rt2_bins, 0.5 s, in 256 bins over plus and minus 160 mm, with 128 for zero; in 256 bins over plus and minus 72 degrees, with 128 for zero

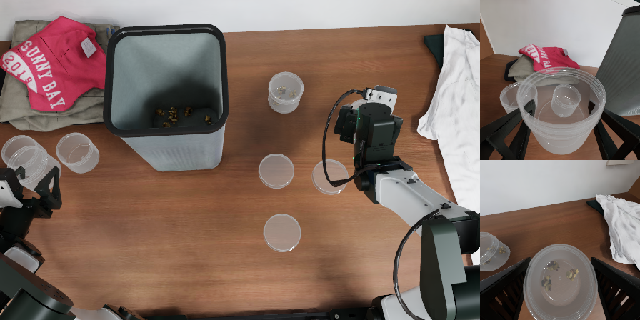R 439 -263 113, 81 -25 -53, -29 -96 1, 83. L 324 447 125, 96 -16 -21, -11 -97 21, 79. Camera 26 37 922, 36 -1 -93, -4 -100 0

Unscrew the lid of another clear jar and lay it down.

0 115 138 121 129 132 135 140 126 141 76 142 125 131 152
